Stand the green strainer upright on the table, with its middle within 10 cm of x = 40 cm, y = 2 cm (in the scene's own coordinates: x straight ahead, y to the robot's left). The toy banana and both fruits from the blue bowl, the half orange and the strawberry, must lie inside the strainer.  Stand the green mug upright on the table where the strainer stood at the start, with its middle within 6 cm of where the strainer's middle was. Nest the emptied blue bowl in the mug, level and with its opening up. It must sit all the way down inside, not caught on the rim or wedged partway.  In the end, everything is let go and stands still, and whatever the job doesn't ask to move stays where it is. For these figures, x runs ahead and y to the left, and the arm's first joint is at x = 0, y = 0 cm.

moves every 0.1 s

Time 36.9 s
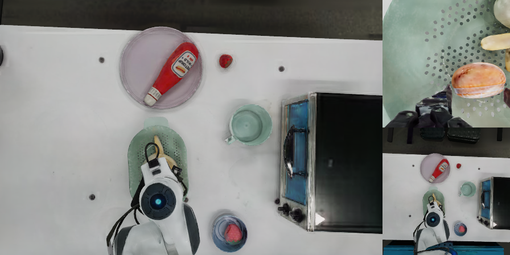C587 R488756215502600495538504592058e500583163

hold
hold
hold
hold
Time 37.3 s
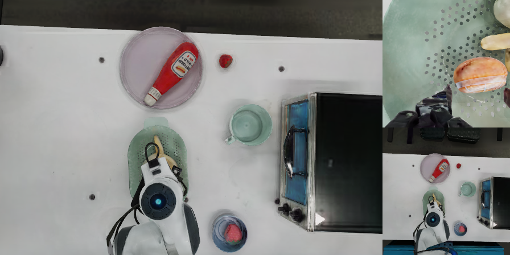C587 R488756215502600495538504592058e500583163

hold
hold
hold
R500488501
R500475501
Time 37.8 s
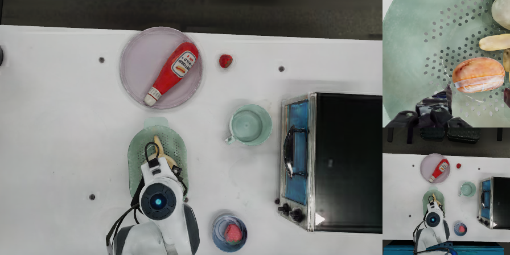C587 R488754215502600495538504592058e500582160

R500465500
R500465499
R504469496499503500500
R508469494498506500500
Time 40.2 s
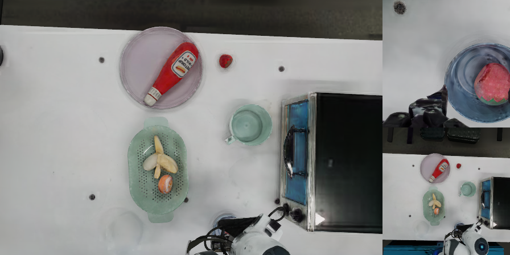C587 R531744180492599487600509504066e507573132

R510503493500506499500
R508502494500505500500
R506502495499504500500
R506502496499503500500
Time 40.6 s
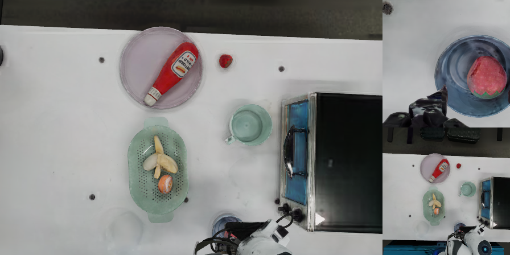C587 R534745177491599487600509497066e508573133

R506502495499503500500
R506502495499503500500
R504501497
R502501499
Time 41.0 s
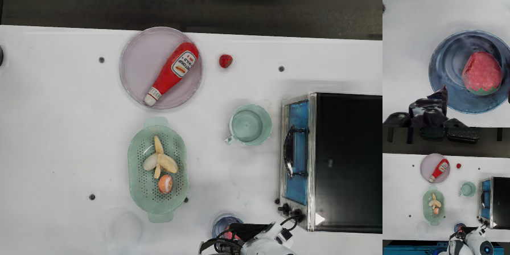C587 R536746176491599487599509494066e509574134

hold
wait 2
R501506499501494500500
R501511498501488501500
R500517497501488502500
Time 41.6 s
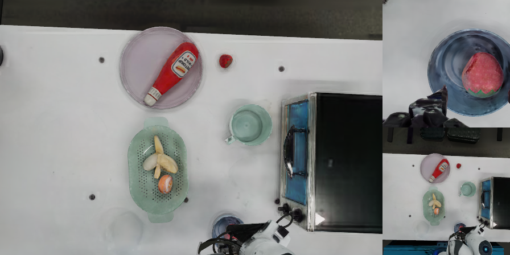C587 R536748175491599487599510505066e510574137

R500519498501491502500
R499518500501496501500
R498515500
R498511501
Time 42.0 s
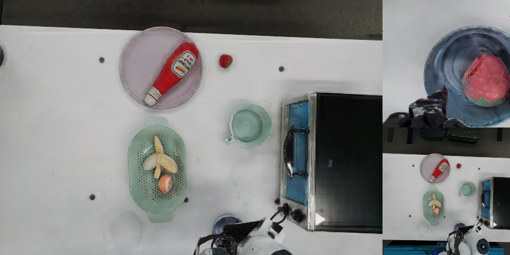C587 R535755175491599487599511510066e515577146

R499506502
R499505501
R498506501
R498508500
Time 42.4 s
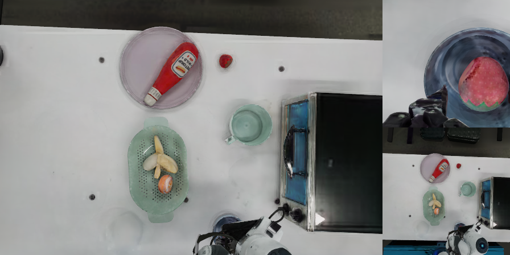C587 R535758175491599487599511510066e516578149

R498508501
R499506501
R500503501
R500502500
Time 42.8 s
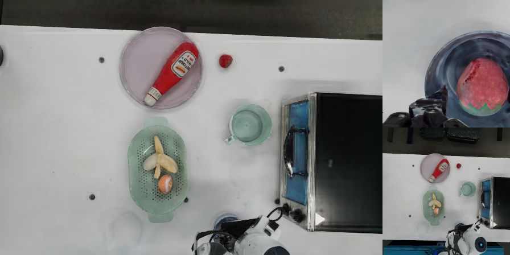C587 R534759175491599487599511510066e518580152

R500502499500500500460
R500503499500500500460
R500502499500499500460
R500501501500499500460
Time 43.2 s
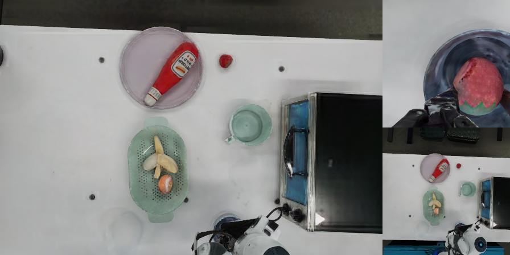C587 R535760175491599487599510511046e518580153

R500500501500500500460
R500500500500500500460
R500500500500500500460
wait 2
R500487500
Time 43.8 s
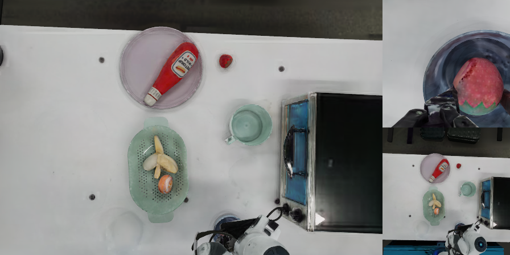C587 R535760175491599487599510511046e517579151

R500475500
R498464500
R496464499500499500490
R492468503500497500490
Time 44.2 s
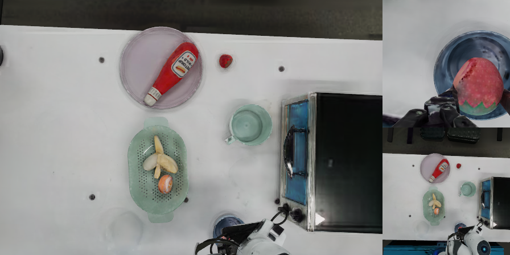C587 R534747176492599487599510513046e509574135

R488469506500495500490
R481474511500492500490
R478478513500490500490
R474486516501489500490
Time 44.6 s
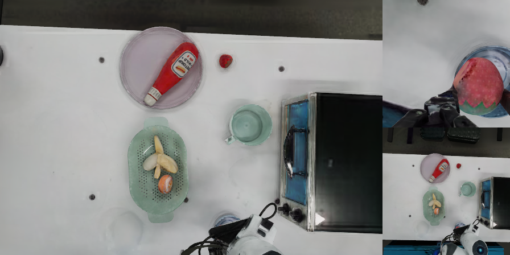C587 R527737181494599487596510525046e502573122

R473489518501489501490
R471493519501488501490
R472494519500488501490
R472494519501487500490
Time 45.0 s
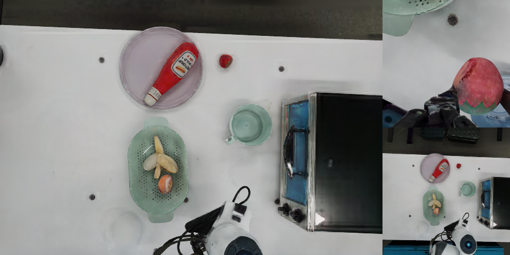C587 R516734189495599488590509542046e500573121

R472495518501487500490
R471495518501488501490
R471495518500488501490
R472495520500488501490
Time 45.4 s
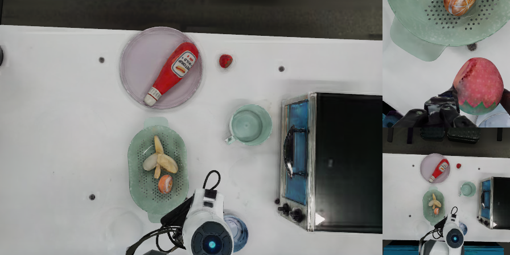C587 R505732197497599489580509559046e500573123

R472495520501488500490
R472495519501488500490
R473495518501487500490
R473495518500487501490
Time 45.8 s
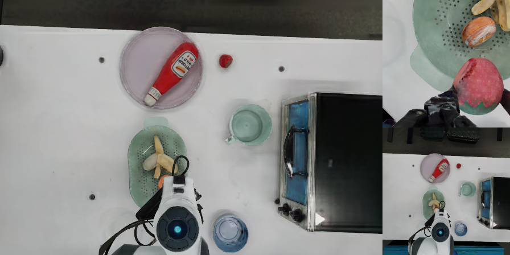C587 R493730205499600490568508573046e499573128

R473495519500488501490
R472494519500488500490
R472495518501488500490
R484497510500493500490
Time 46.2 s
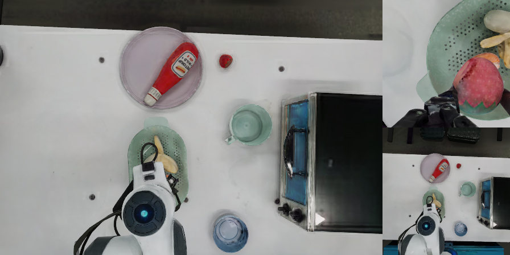C587 R482728212500600491555507583046e497573133

R488499509500494500490
R487499510500492500490
R482499512501492500490
R489500507500496500490
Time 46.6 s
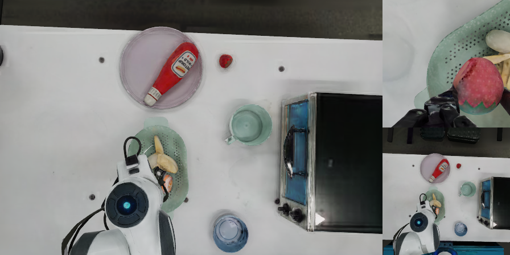C587 R477728216501600492546506588046e496574137

R494503505500497500490
R494504505500496500490
R492505505500497500490
R494504504500498500490
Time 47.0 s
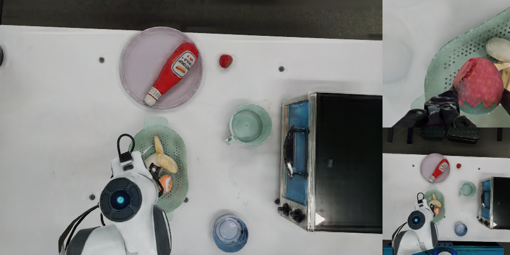C587 R474729218501600492543506590046e496574140

R495504504500498500490
R495504504501497500490
R494504504501497500490
R496503502
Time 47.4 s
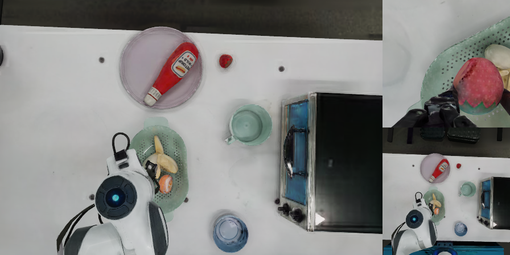C587 R473731219502600493539506592046e495575142

R498501501
hold
hold
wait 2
R500510499
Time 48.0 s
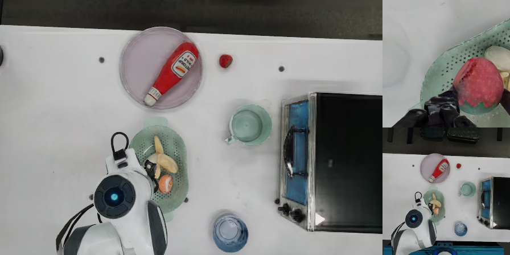C587 R472731219502600493539506592046e495575144

R500521499
R500530501
R500531502
R501526502
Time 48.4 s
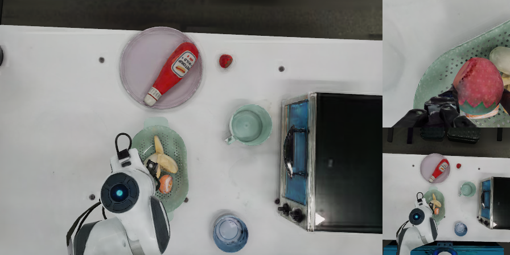C587 R472742219502600493539506592046e495578153

R500522501
R500517501
R499509502
R499508502
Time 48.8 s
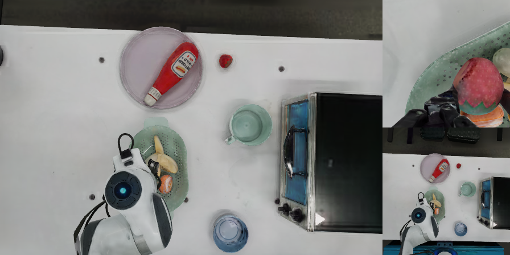C587 R472748219502600493539506592046e495581159

R500508501
R500510500
R500509501
R499507501
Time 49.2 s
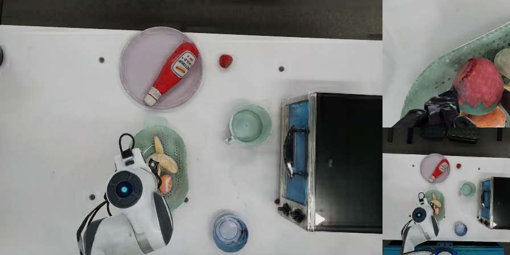C587 R473752219502600493539506592046e494582162

R499508501
R500508501
R500505501
hold
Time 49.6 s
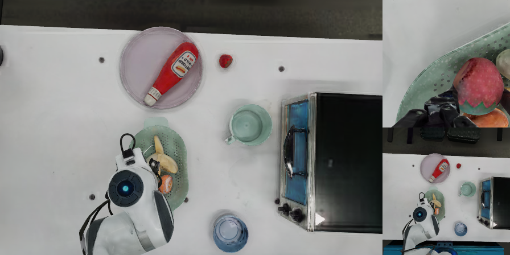C587 R473754219502600493539506592046e494584164

R499499501500500500514
R500499501500500500511
R500499500500500500511
R500499500500500500506
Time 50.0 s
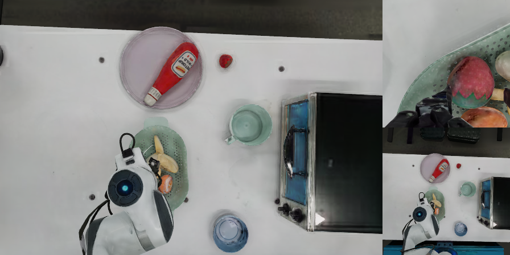C587 R472754220502600493539506592058e494584164

hold
hold
hold
R500487500
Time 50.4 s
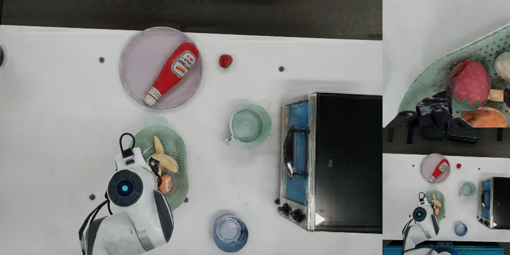C587 R472753220502600493539506592057e494583163

R500474501
R502464503500499500500
R504465504499498500500
R511472510499496501500
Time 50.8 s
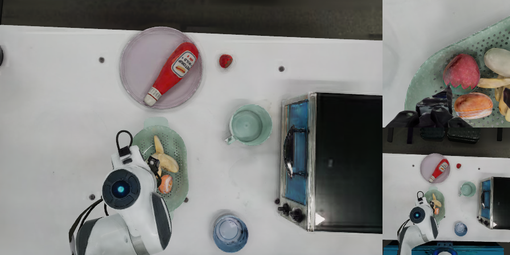C587 R474740222502600493537506593057e495578153

R515476515499495501500
R522484519499494501500
R524491520499493500500
R526497521499492500477
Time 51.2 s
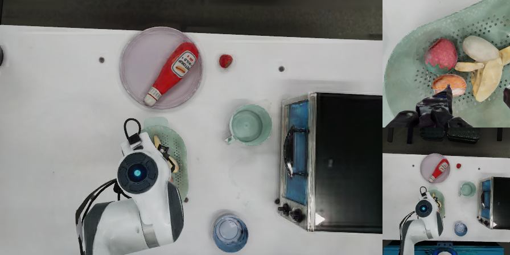C587 R483734229502600492528507596056e498578151

R526501522499492500477
R526502522499492501480
R527502523499492501489
R527501522499492501500
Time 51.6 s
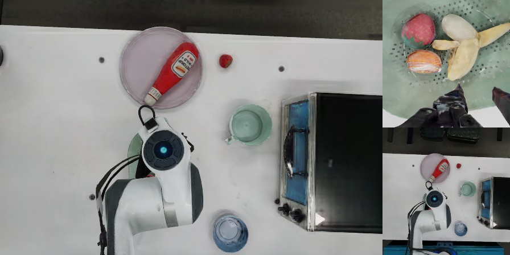C587 R494734238502600492517508598034e501580157

R526501523499492500500
R526502522499492500500
R526502522499492500500
R527502522499492501500
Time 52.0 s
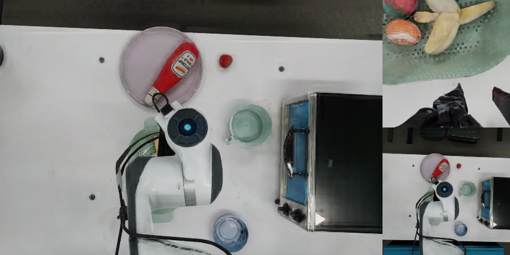C587 R505734247503600491505509599034e504583163

R527501523499492501500
R526501523499492500500
R526502523499492500500
R526502522499492500500
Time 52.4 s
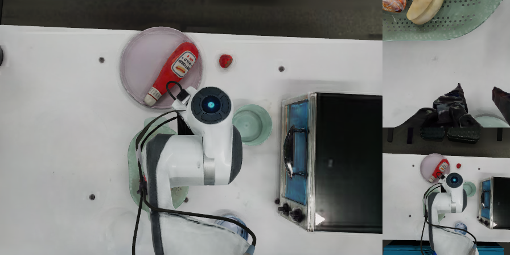C587 R516734256503599490494510599034e508587169

R527502522499492501500
R527502522499492501500
R526501523499492501500
R527501523499492500500
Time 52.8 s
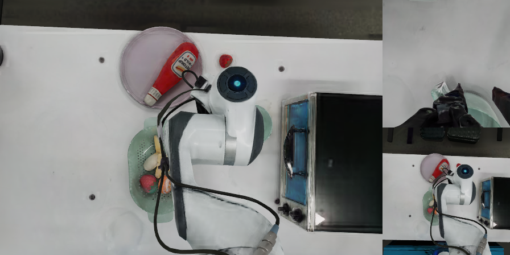C587 R527735265503599490482511598034e512592175

R527501523499492500500
R515502513499495500500
R513502512499496500500
R513501512499495500500
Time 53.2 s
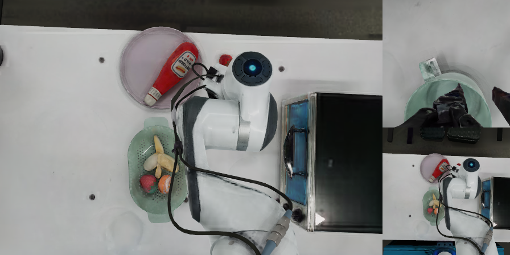C587 R535735271504599489474512596034e515596179

R517501515499495501500
R511502509500497501500
R506501507500497500500
R504500507
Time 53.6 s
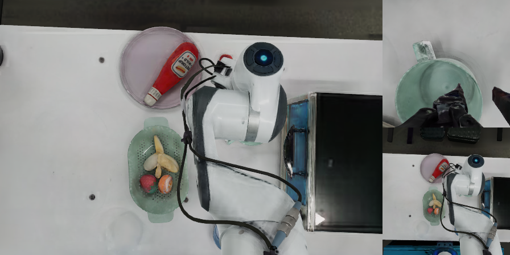C587 R539735274505599489470512594034e517599182

R508501508500498500500
R508502506500498501500
R506502505500498501500
R504501505500498500500
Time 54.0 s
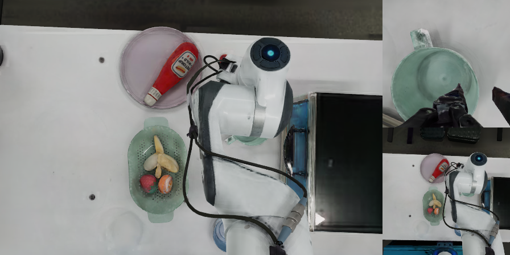C587 R542735277505599489467512594034e518601183

R504501506499498500500
R505501505
R503501504
R501501501
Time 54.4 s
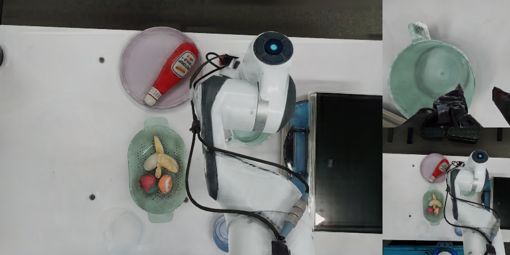C587 R544735278505599488466513593034e519603185

hold
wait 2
R502512499
R504521499
R504520500
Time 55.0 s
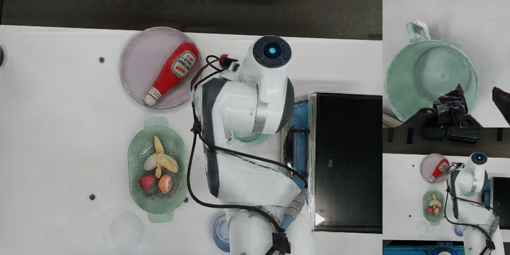C587 R545740277505599488466513593034e519604186

R503515501
R501510500
R501514499
R502511500
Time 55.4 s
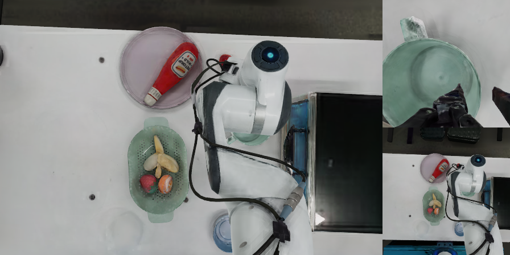C587 R545745277505599488465513593034e520607187

R502507501501499500492
R501505500501499500492
R501508499500500500494
R501509500
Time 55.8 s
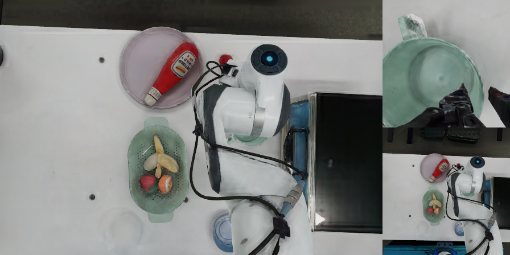C587 R545748276505599488465513593026e520607188

R501508501
R501507501
R501504501501500500474
R501503501501500500474
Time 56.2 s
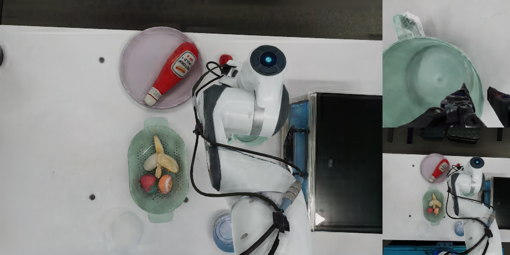C587 R545750277504599488465513593019e521609189

R501501500500500500476
R500501500500500500486
R500500500500500500494
R500500500500500500495
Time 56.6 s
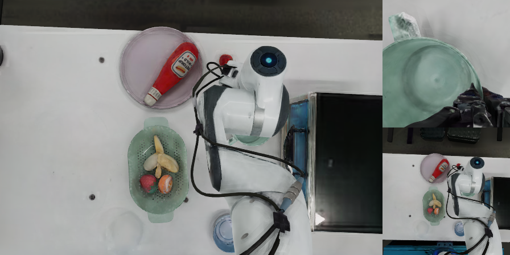C587 R545750276504599488465513593005e521608188

R500500500500500500495
R497488500
R494475499
R491464498
R490465496
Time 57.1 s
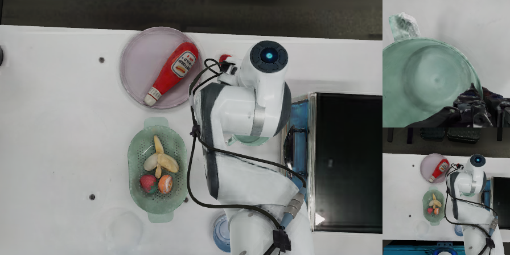C587 R543740277505599489465512593005e519603185

R489469497
R489469497
R485468496
R482470495
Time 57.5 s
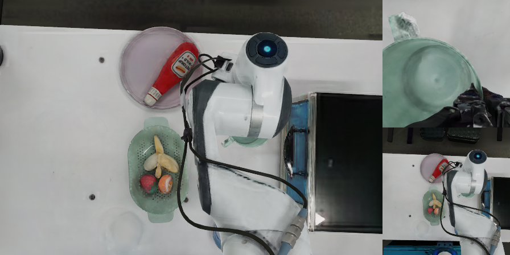C587 R538727276505599488465512593005e516597180

R477476494
R474479494
R471484493
R469487493
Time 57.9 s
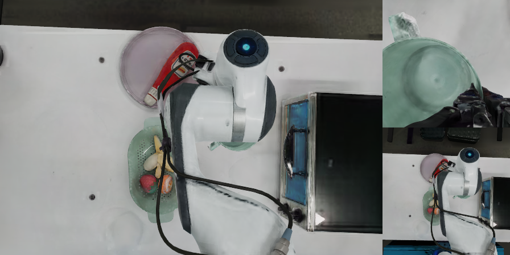C587 R527719273505599488465512593005e512592175

R467493492
R467496492
R467498492
R467499494
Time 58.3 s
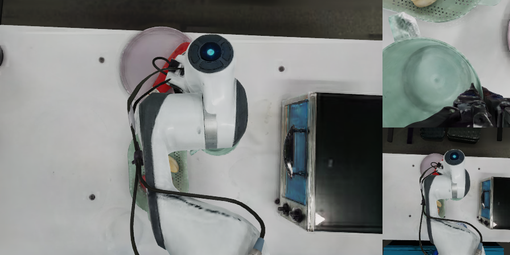C587 R513717270505599488465513593005e508589172

R467500493
R466500493
R467499493
R467499494
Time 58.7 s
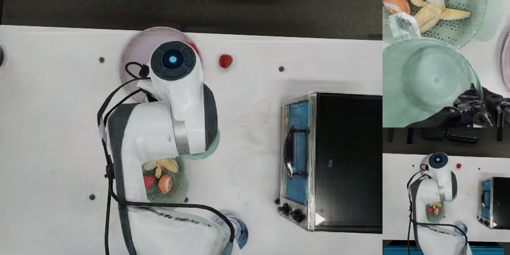C587 R499717268505599488465513593005e504588171

R467500493
R467500493
R467499493
R467499494
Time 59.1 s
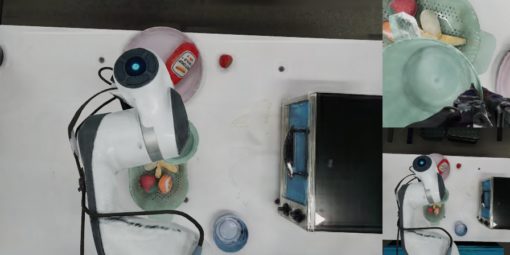C587 R485717265505599488465513593005e501587170

R466500493
R466500493
R467500493
R467499494
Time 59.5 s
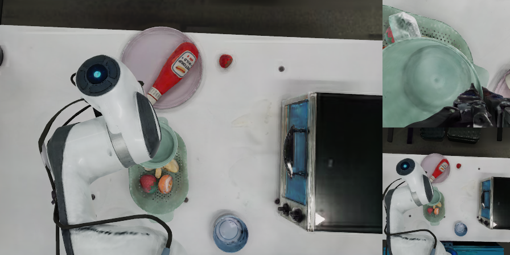C587 R471717262505599489465512593005e497587170

R467500493
R466500493
R467500494
R467499494
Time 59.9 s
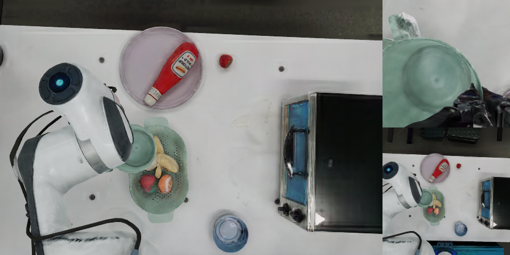C587 R457717259505599489465512593005e494587170

R467500494
R466500494
R467500495
R467500495
